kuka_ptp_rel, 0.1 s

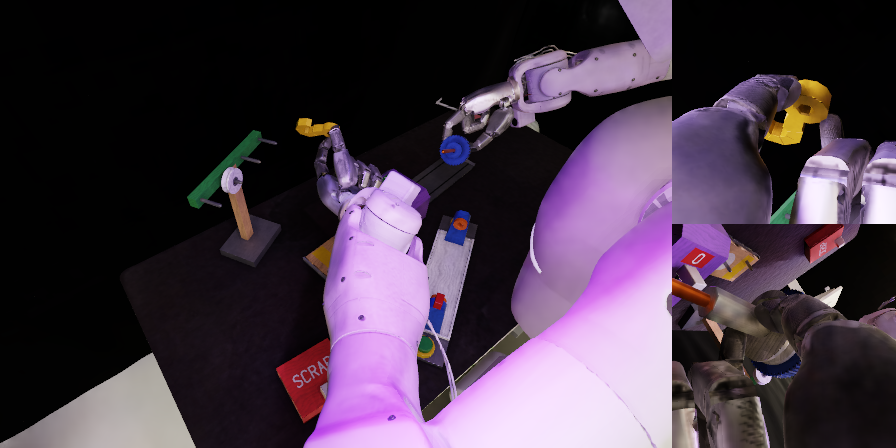R joints 88 -66 -11 106 -79 5 8, 410 -97 194, -17 62 -77, -97 -24 1, 14, tips -52 -84 193, -48 -103 193, -28 -77 100, -9 -79 93, 10 -87 83. L joints 33 -69 39 121 36 -17 20, 480 190 320, 67 -57 48, 48 -17 -86, 24, tips -48 80 195, -48 113 196, -23 75 103, -3 77 97, 16 85 87. Camera 59 525 703, 52 -42 -75, -63 -78 -1

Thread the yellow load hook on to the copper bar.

R: GRIP(0.0)
L: PTP_REL {A1 1.76, A2 0.27, A3 -2.45, A4 -0.30, A5 -5.72, A6 -0.71, A7 -0.34}
L: GRIP(0.0)
